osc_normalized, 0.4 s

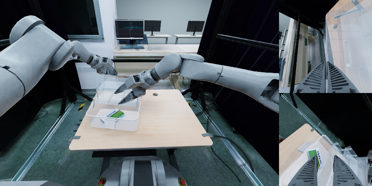R 377 134 217, 21 73 -65, 68 37 64, 53. L 669 201 229, 61 -45 -66, -70 9 -71, 3. Base. Camera -126 23 574, 84 0 -54, 0 -100 1

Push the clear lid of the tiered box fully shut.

[0.000, 0.000, 0.000, 0.000, 0.000, 0.000, 0.12, -0.007, 0.006, 0.005, -0.117, 0.014, -0.095, 0.99, 0.000, 0.000, 0.000]
